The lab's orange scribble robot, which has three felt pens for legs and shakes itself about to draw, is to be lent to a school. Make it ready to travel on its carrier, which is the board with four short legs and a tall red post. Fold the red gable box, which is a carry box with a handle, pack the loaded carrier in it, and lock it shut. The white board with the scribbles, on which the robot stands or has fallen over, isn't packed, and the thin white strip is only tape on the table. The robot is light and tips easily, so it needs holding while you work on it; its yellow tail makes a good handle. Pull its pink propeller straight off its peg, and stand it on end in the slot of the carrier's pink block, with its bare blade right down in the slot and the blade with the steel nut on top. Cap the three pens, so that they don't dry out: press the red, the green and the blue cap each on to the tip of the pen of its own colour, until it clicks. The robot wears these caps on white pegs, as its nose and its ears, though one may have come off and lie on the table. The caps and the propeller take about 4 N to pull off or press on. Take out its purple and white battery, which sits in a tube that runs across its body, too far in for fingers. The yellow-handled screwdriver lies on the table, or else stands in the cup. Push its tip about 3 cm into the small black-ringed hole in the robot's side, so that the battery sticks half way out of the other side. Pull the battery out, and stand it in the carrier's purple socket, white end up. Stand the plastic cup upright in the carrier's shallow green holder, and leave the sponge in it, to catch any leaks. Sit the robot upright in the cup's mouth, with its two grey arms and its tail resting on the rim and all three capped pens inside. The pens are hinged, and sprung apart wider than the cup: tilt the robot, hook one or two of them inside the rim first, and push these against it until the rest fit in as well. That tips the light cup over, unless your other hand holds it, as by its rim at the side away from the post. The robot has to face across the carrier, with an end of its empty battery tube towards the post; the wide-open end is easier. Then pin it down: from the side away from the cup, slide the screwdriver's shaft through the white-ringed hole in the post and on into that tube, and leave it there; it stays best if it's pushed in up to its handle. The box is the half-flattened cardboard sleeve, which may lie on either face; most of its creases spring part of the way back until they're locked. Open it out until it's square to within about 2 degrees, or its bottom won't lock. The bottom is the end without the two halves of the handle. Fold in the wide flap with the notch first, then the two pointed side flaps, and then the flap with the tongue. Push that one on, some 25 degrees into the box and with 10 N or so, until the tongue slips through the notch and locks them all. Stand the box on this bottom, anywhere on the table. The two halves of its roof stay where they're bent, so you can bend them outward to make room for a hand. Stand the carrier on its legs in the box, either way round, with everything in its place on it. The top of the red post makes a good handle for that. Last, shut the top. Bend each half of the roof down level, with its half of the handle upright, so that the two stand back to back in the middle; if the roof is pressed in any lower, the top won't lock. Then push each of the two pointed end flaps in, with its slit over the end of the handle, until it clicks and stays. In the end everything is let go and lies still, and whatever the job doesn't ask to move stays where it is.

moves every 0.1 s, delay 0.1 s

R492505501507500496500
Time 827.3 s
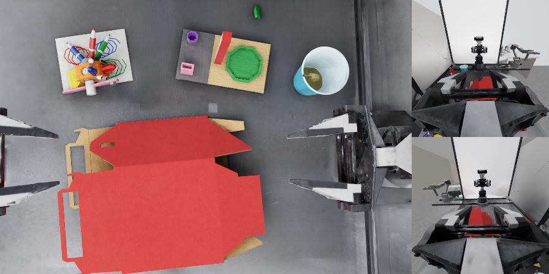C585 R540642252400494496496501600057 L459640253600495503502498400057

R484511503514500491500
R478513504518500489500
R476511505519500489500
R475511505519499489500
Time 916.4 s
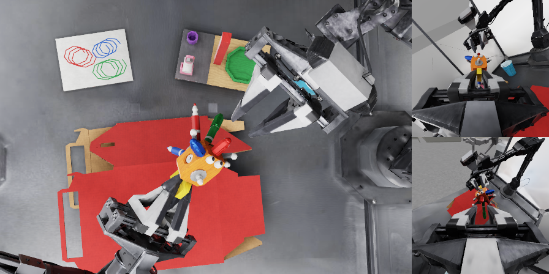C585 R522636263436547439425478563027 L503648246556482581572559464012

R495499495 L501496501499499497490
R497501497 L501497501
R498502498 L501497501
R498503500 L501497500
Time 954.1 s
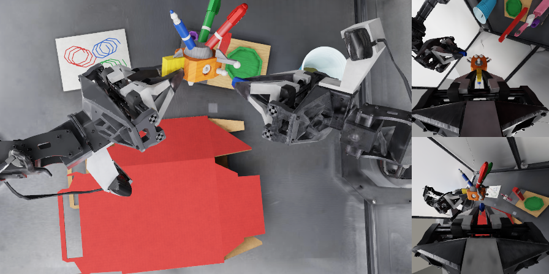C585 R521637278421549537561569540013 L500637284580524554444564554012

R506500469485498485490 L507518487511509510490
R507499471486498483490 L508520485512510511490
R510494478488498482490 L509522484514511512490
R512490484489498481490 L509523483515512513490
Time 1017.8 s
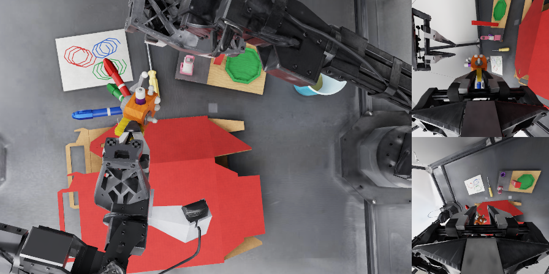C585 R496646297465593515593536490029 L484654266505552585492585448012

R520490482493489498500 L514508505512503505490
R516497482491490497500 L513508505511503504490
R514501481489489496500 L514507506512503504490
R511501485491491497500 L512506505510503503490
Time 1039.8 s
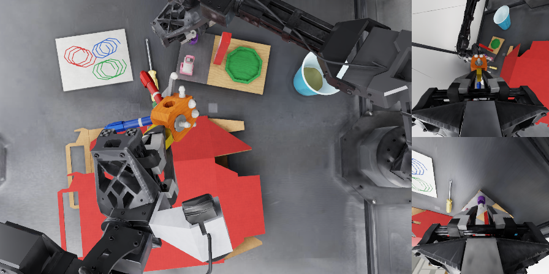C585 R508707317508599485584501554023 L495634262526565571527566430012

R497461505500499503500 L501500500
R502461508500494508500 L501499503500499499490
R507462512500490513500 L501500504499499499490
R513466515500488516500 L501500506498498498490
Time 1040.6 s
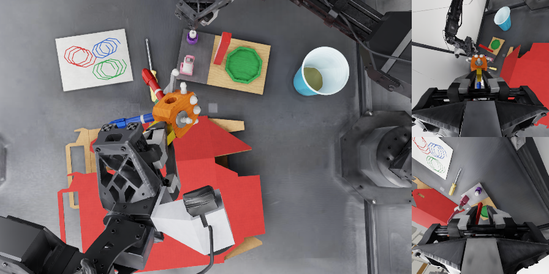C585 R515690321491598481566520573023 L496634264526566571529564429012

R531477503499488518500 L502499510497496496490
R534478498500488518500 L502499511497496496490
R536479494500488518500 L502500510497496496490
R524485495500493512500 L501499507498497497490
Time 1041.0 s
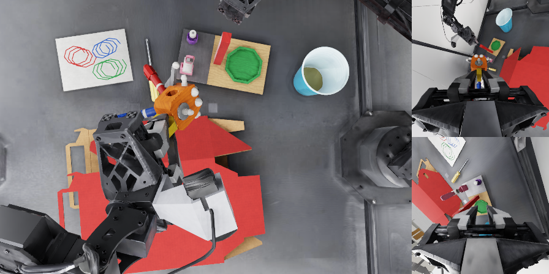C585 R526684321475594477546533583023 L497634267526567570534561429012

R524488493500494512500 L501499508498497497490
R528489488500492514500 L502499508497497497490
R525490491500494513500 L502498508498497497490
R527491490500495513500 L502499509498497497490
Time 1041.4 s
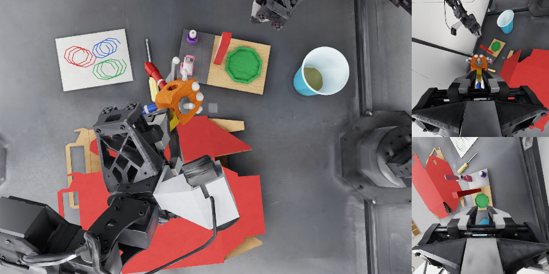C585 R536680318464589474531538587023 L497634268526567569537559428012

R529493484501493515500 L502500509498497497490
R525493484501495513500 L502500508497497497490
R526495483501496514500 L502500509497497497490
R527497479501495516500 L502500510497497496490
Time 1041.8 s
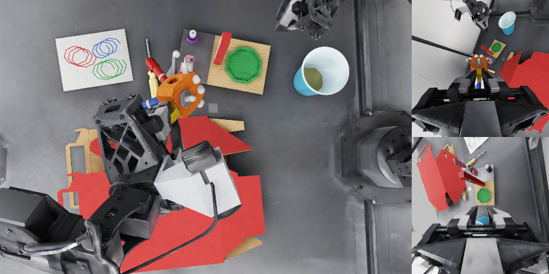C585 R546678313452584472517540590023 L497634271526568568540557428012

R523498482501496513500 L502499508498497496490
R523499480502497514500 L502500509498497497490
R524500475503495516500 L502500509497496497490
R518501480501497513500 L501499508497497497490
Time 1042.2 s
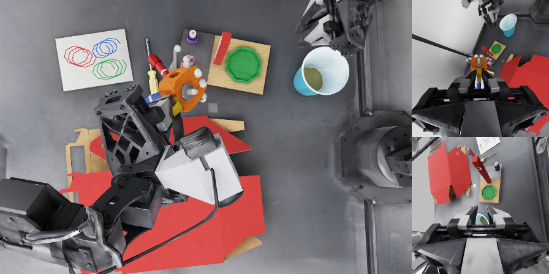C585 R555678306441576472503537593023 L498634273527569567543554428012

R517502480502498514500 L502500509498497497490
R518503475504497517500 L502500510497497496490
R520504473507498519500 L503499511497496495490
R518505474507499520500 L502500512497495496490
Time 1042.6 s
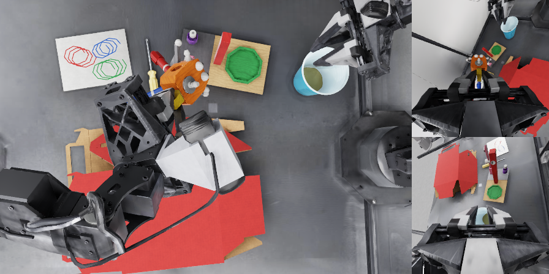C585 R562678297430566474492529595023 L499634275527570566547551428012

R509504483504500513500 L501499509498497497490
R508505485504500512500 L502500508497497497490
R507505484506499513500 L502500508497497497490
R507504488504501512500 L502500507498497497490
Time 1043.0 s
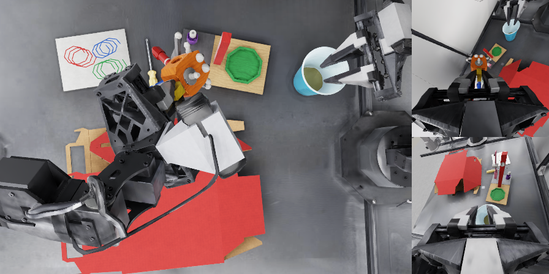C585 R567680291421557478485516598023 L499634278527570566551547428012

R505504490505502511500 L502500508498497497490
R504504490506501511500 L503500507498498497490
R504504491506501510500 L503500507498498497490
R503502494503501508500 L502501507498498498490
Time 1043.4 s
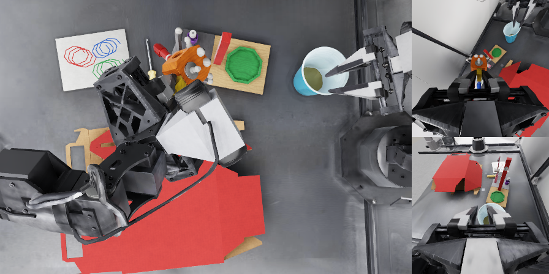C585 R570682287415550484483502599023 L500634279528571565554545428012

R503503495503501507500 L501500507498497498490
R503503495504501508500 L501500506498497498490
R504503495505501508500 L502500506498498497490
R504503494505501508500 L502500507498498498490
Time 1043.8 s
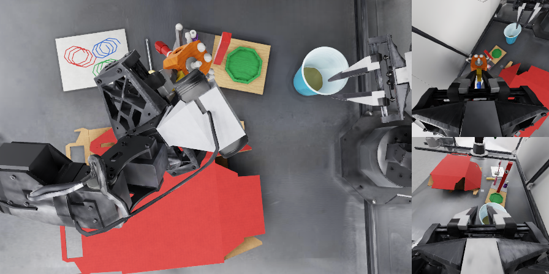C585 R571683285412546488482493598023 L500634281528571564555543429012

R502502496501501506500 L501500506498498498490
R500501498498502505500 L501500504
R499500499497501504500 L501500502
R499500499496501503500 L501500502
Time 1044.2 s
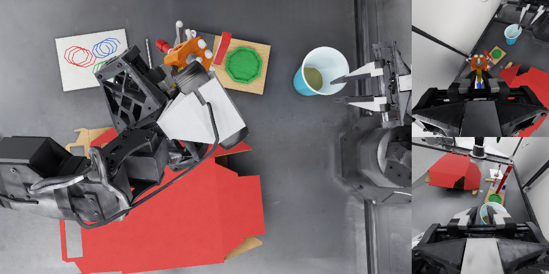C585 R572684284410543491483485597023 L500634282528572564557541429012

R499499500496501503500 L501500502
R499499500496501503500 L501500502
R498500499496501503500 L500499502
R499500500496501503500 L500500502
R499500500496501503500 L500501502
R499500500496501503500 L500500502
R499500500496501503500 L500500502
R499500500496501503500 L500500502
R499500500496501503500 L500500502
R499500500496501503500 L500501502
R499500500496501503500 L500500503
R499500500496501503500 L500500502
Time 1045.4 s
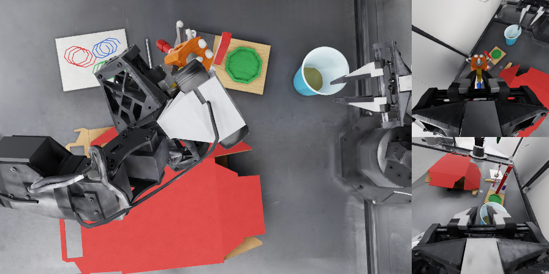C585 R572684284410542491483485597023 L500634282528572564557541429012

R499500500498501502500
hold
hold
hold
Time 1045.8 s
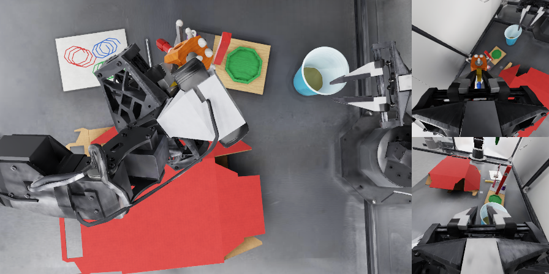C585 R572684284409540491484487598023 L500634282528572563557540429012

R500506500497500501500
R500510500496500502500
R500510500497500502500
R501510500
R500509499498500501500
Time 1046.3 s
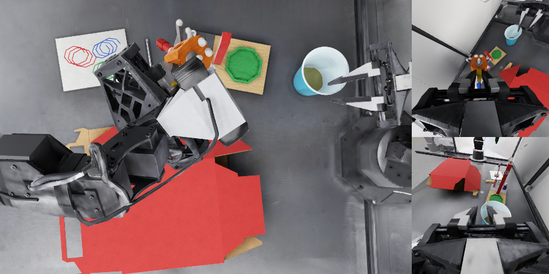C585 R572686284408538489484489598023 L500634283528572563558540429012

R500510499
R500507499
R500506500
R500507499
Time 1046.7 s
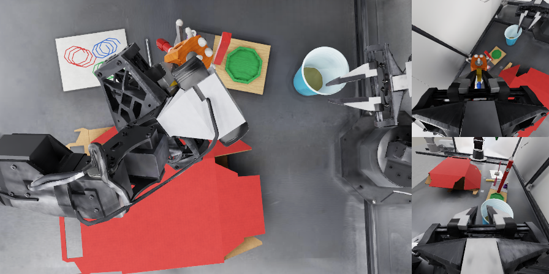C585 R572689284408537489484490598023 L500634283528572563558540429012

R500508499
R500505499
R500502499
hold
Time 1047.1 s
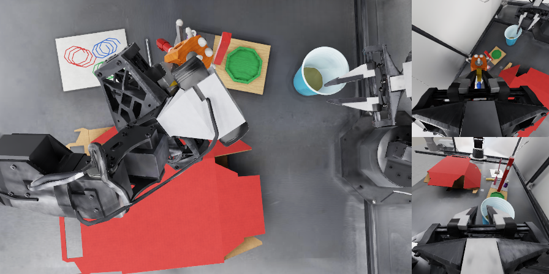C585 R572691284408537489484490598023 L500634283528572563558540429012

hold
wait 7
R500500500500500500476
R500500500500500500476
R500501499500500499490
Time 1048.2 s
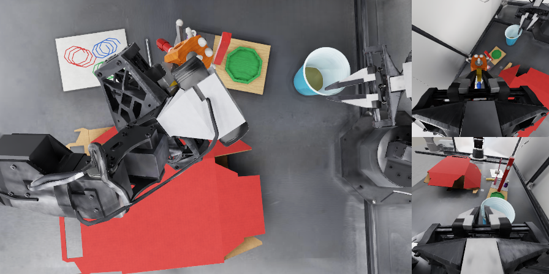C585 R572691284408537489485490598007 L500634283528572563558540429012

R500501500500500500495
R500500499500500500495
R500500500500500500495
R500488500
R500477500
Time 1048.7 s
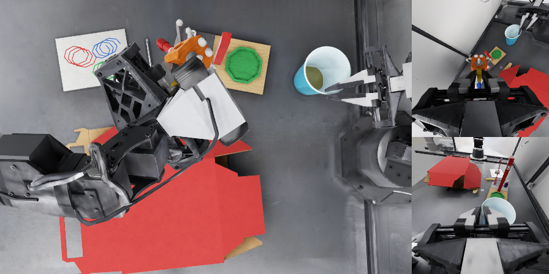C585 R572691284408537489485491598005 L500634283528572563558540429012

R496471501501498500495
R493470505502497500495
R481479508502493500496
R471486510502490501496
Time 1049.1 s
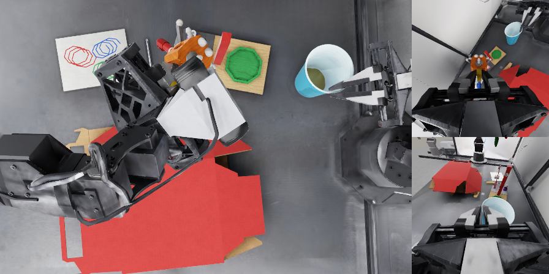C585 R570683284408538487483492598004 L500634283528572563558540429012

R462493512502488501496
R460496514502488501496
R471497513502492501496
R473496512502492501496
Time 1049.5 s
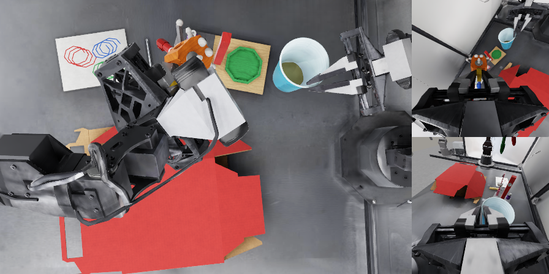C585 R559681286411537474469491595004 L500634283528572563558540429012

R473496513502492501496
R471496511502492501496
R480496508501495501496
R483495508501496501496
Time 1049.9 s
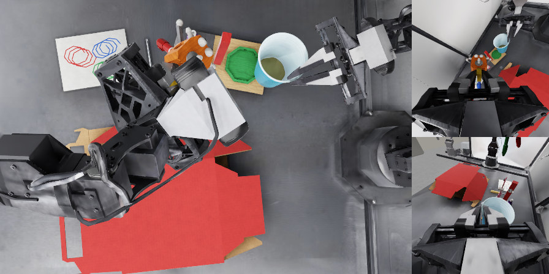C585 R551681288414537466460491591004 L500634283528572563558540429012

R484495509502497501496
R484494508502497501496
R485495506502497501496
R487495506502497501496
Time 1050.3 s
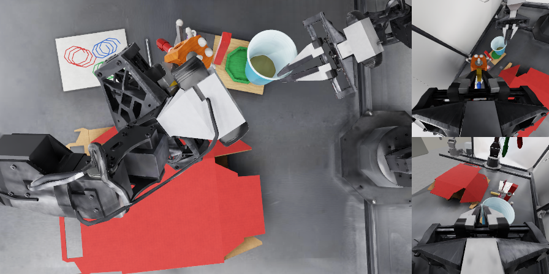C585 R546682290415538462456491589004 L500634283528572563558540429012

R488494506502497501496
R488494506501497501496
R488495506501497501496
R490494505502498502496
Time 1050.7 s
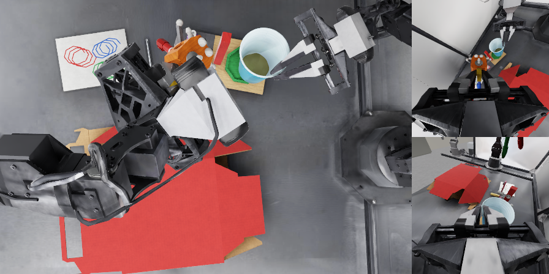C585 R543682291417538459453491588004 L500634283528572563558540429012

R493494503
R495493503
R495493503
R495494503
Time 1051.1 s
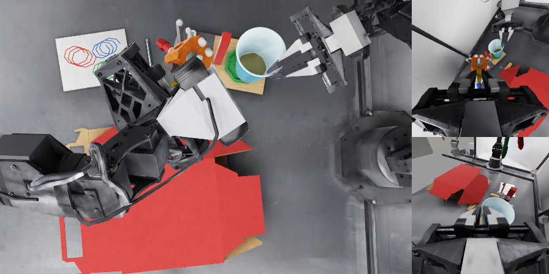C585 R542682291417537458452491587004 L500634283528572563558540429012

R496494503
R496494503
R496494503
R496494503
R496493503
R497495503
R498496502
R498497501
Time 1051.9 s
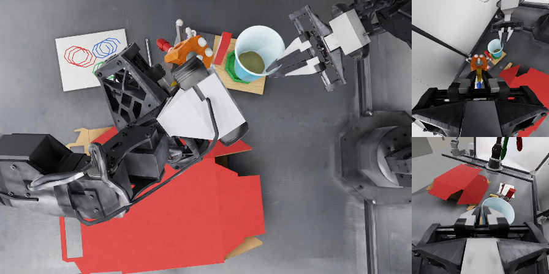C585 R541681292417537459452490587004 L500634283528572563558540429012

R498497501
R498497501
R499497501
R499497501
R499497501
R499497501
R499497501
R499497501
R499497501
R499497501
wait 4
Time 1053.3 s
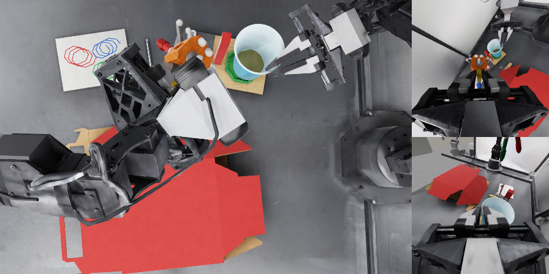C585 R541680292417537459452489587004 L500634283528572563558540429012

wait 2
R498503499501501499496
R497505500
R497506500502501499496
R497507499502502499496
R497509499502502499496
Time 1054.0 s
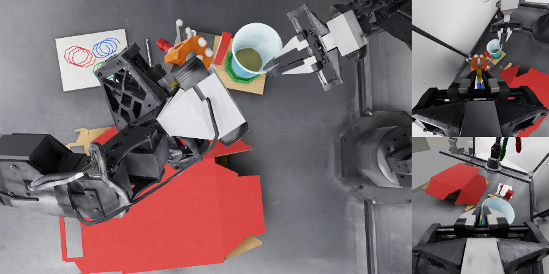C585 R540681292416539461453486587004 L500634283528572563558540429012

R498509497
R500508497
R501510497499501499496
R501512497
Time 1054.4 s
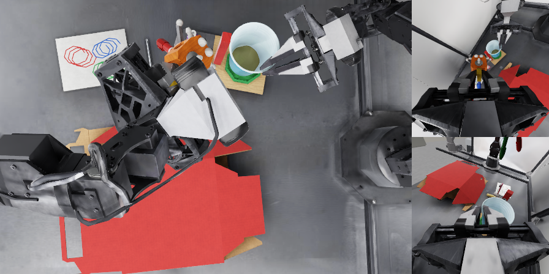C585 R539682293416539463454484587004 L500634283528572563558540429012

R502513496
R502512496
R502512496
R502510496
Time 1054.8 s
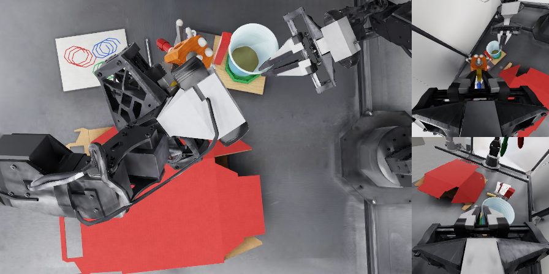C585 R539684293416540464455483587004 L500634283528572563558540429012

R502508497
R502506497
R502506497
R502506497
R502506497
R502506497
R502506497
R502506497
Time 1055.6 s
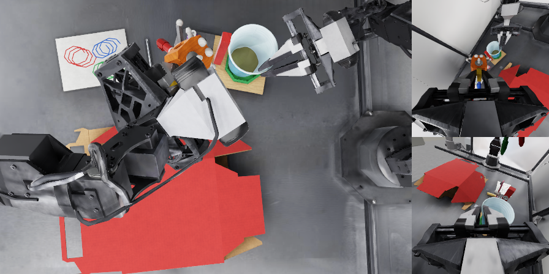C585 R539685293416540464455484588004 L500634283528572563558540429012

R502505497
R501502498
hold
hold
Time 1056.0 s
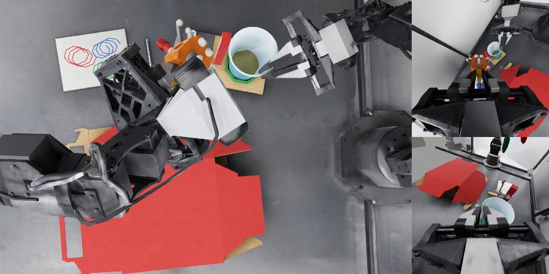C585 R539686292416540463454485588004 L500634283528572563558540429012

hold
R500502499 L506497503502498497490
R500502500 L511495505505495493490
R500502500 L519493508508493488490
R501502499 L524492509510492486490
R501502500 L527494508511492485490
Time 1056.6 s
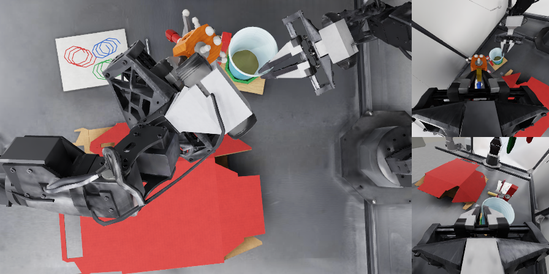C585 R539686292416539463455485588004 L504633286529565570567539436012

L528497507511492484490
R501502499 L528501507511492484490
L527504507512492484490
R501502500 L526509508512492484490
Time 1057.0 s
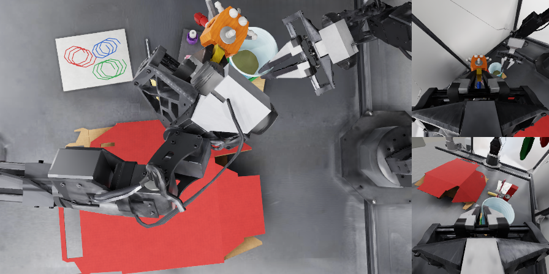C585 R539686292416539463455485588004 L513634290531552580579533448012

R501502500 L526512508512492484490
R501502500 L526517507512492484490
R501502500 L526520507512491484490
R501502500 L525523507512492486490
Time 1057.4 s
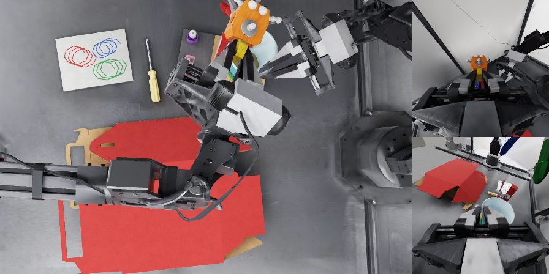C585 R539686292416539463455485588004 L523641295528532590591521464012

R501502500 L521521507510493487490
L516516506508494489490
R501502500 L511512505507495491490
L507507505506495493490
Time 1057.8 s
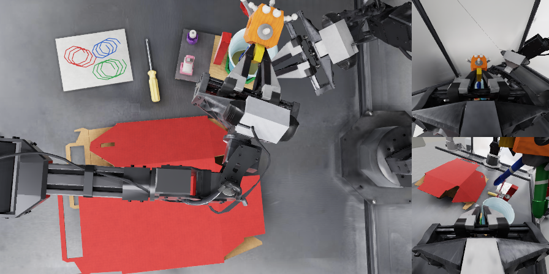C585 R539686292416539463455485588004 L531651297524518595596511473012

L505505505505496494490
L504502505504496495490
L503500504503497495490
L502499503503497496490
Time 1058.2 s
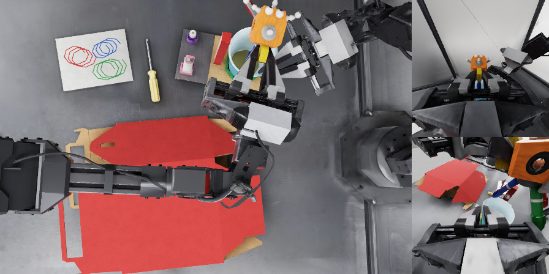C585 R539686292416539463455485588004 L534656298521512597597506478012

L501498503503498496490
L501497503503498496490
L501497503502498496490
L500495502502498497490
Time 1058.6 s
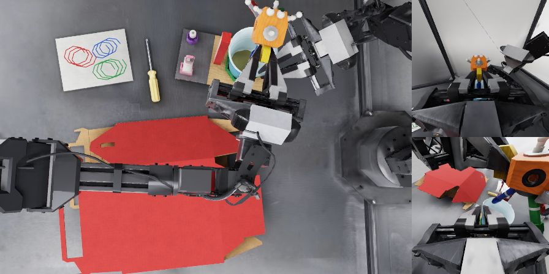C585 R539686292416539463455485588004 L535659299520510597598504479012

L499493501502498497490
L498491501
L498491501
L497490501
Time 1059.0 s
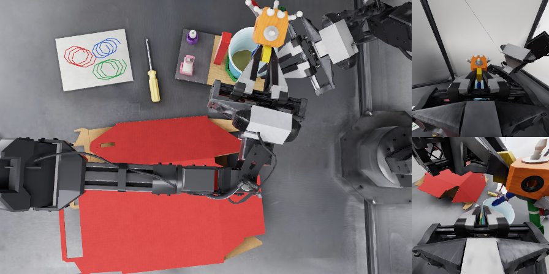C585 R539686292416539463455485588004 L536660299519508598598503481012

L498491501
L497490501
L497490501
L497490501
L497490501
L497490501
L497490501
L497490501
L497490501
L497490501
L498491501
L498492501
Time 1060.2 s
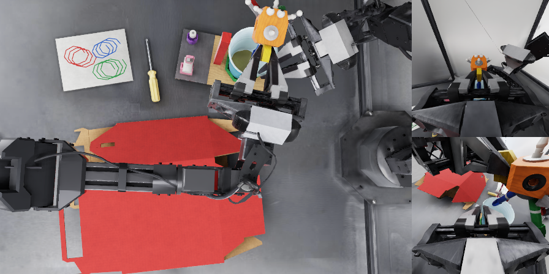C585 R539686292416539463455485588004 L536660299518508598598503481012

L498493501
L499493500
L499493500
L499493500
L499493500
L499493500
L499493500
L499494500
L499494500
L499494500
L498501498
L496508497500501499490
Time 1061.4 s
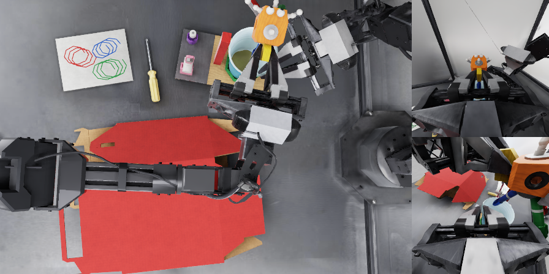C585 R539686292416539463455485588004 L535659299518507598598502482012

L495512495499502499490
L496510492
L496503488498502500490
L496499483497501501490
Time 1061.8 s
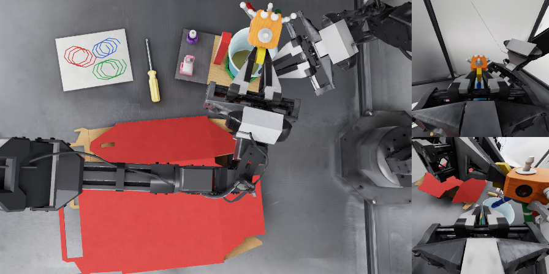C585 R539686292416539463455485588004 L534664299519508598598501481012

L496497479496501501490
L497496478496502501490
L498496484497502501490
L497496486497501501490
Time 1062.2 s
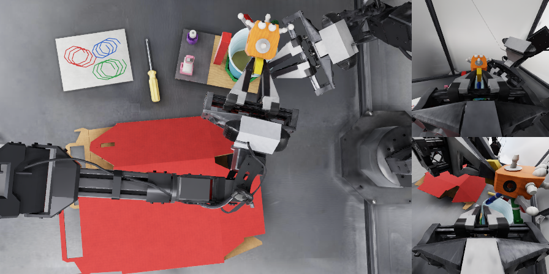C585 R539686292416539463455485588004 L533664295519512597598500481012

L497498487
L498497485497501501490
L498497484497501501490
L498495483497501500490
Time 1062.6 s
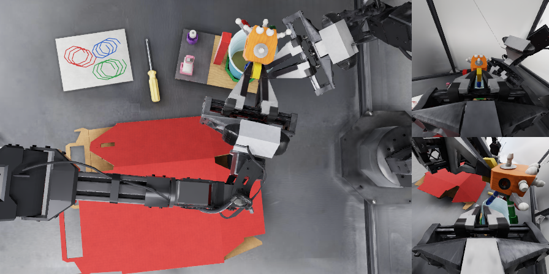C585 R539686292416539463454485588004 L532664293518514597598501481012

L499494483497502500490
L500494487497502500490
L500494490
L500495492
